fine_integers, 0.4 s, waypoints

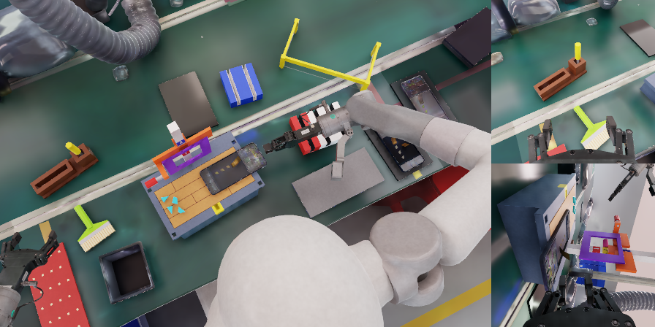R 350 -148 129, 10 98 -19, -6 20 98, 23. L 355 422 215, 75 -31 -58, -37 -93 0, 70. Camera 90 43 1037, 26 -12 -96, -42 -91 0
35040,-14832,12904,223,23432,19192,2314,35498,42162,21525,25961,-5011,13367,7040

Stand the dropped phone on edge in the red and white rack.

33492,-17297,9726,913,22554,20994,2396,35498,42162,21525,25961,-5011,13367,7040
